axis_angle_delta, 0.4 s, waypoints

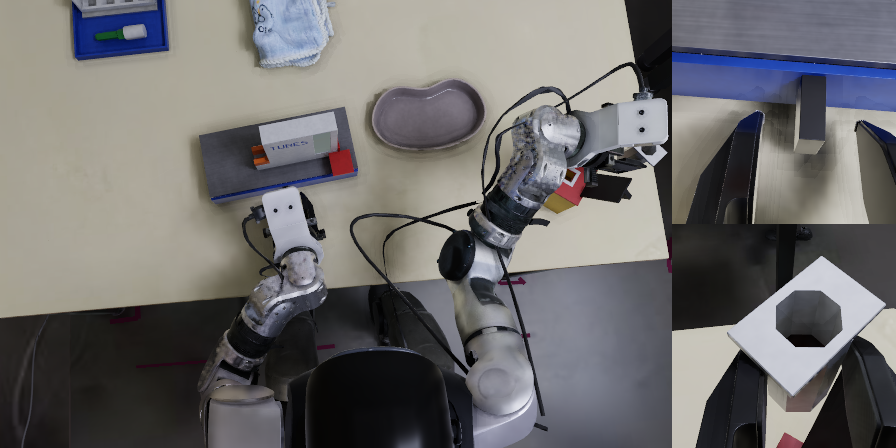R 294 -373 170, -11 -90 -43, -99 12 1, 26. L 293 90 24, 79 11 -60, 14 -99 -1, 36. Camera 114 31 921, 15 -1 -99, -7 -100 0

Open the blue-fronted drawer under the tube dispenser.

right position: 0.0 0.0 0.0; rotation: -0.40 -0.13 -0.91 0.1; gripper: 0.0
left position: 0.2 0.0 0.1; rotation: -0.18 -0.90 0.40 0.3; gripper: 3.1
